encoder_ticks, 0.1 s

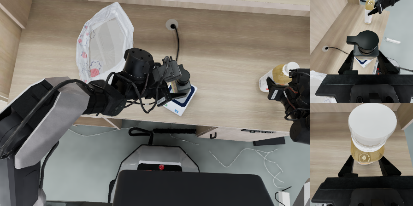R joints -10 130 -26 -83 10 -6, 425 -396 94, 82 -1 -57, -1 -100 0, 60. L joints -37 120 -67 -22 -22 31, 368 -38 206, 26 -79 -55, -95 -31 -1, 60. Camera 156 26 837, 23 1 -97, 2 -100 0
1934,3529,1747,1103,2160,1982,60,1624,3414,1282,1800,1796,2395,60

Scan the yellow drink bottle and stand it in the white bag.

1933,3514,1747,1110,2160,1982,19,1649,3405,1290,1806,1771,2409,19
